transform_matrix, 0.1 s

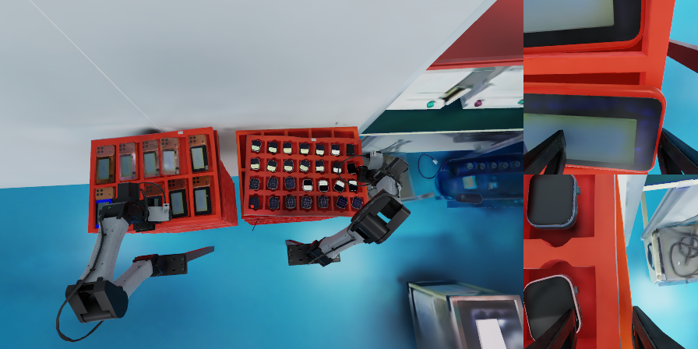R 335 -571 -18, 49 5 -87, -9 -99 -11, 45. L 195 320 64, 2 0 -100, -100 -5 -2, 70. Camera 100 -109 1063, 22 -1 -97, -7 -100 0
right matrix: 0.869 -0.086 0.488 0.335 -0.127 -0.991 0.052 -0.571 0.479 -0.107 -0.871 -0.018; gripper: 0.045
left matrix: 0.045 -0.999 0.020 0.195 -0.999 -0.045 0.003 0.320 -0.002 -0.020 -1.000 0.064; gripper: 0.070

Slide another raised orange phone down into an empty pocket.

right matrix: 0.868 -0.085 0.489 0.335 -0.126 -0.991 0.051 -0.572 0.480 -0.106 -0.871 -0.018; gripper: 0.044
left matrix: 0.045 -0.998 0.031 0.202 -0.999 -0.045 0.002 0.321 -0.001 -0.031 -1.000 0.064; gripper: 0.060
